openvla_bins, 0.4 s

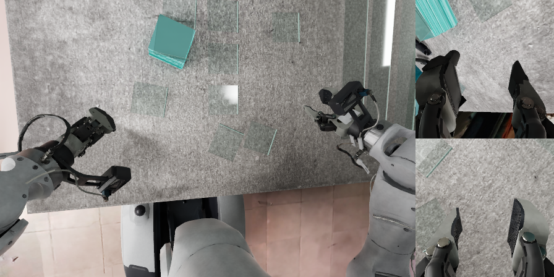R 277 -96 603, -58 -57 59, 72 -69 5, 51. L -236 -28 504, 23 -50 84, -69 52 50, 47. Camera 711, 21 11 -97

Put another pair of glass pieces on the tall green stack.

100 150 158 115 147 83 105 119 147 130 129 128 126 100
